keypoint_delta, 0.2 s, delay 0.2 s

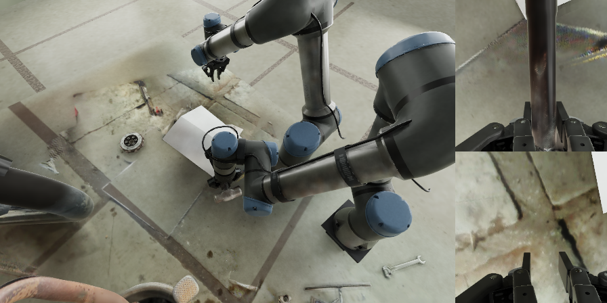R -65 814 952, 1 100 0, -89 1 -46, 30. L -10 831 341, 0 100 0, 92 0 40, 25. Camera 941, 0 86 52, 100 0 0

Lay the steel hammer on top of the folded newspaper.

R500500500504500502496500498 L468503630473500495524500506
